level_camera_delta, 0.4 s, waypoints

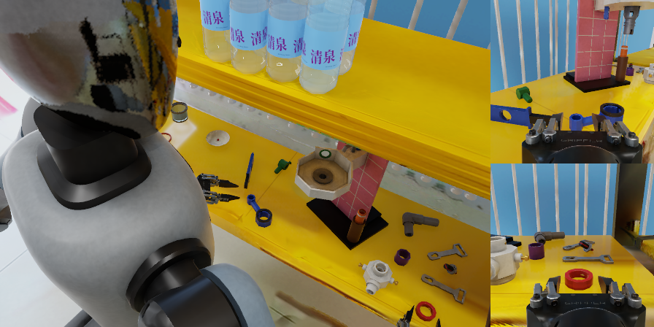R 435 911 382, 53 20 83, 84 0 -54, 58. L -28 868 735, 96 25 8, 9 -1 -100, 44. Camera 924, 0 71 70, 100 0 0

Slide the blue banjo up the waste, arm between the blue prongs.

R503506506499500500475 L500500500500500500499
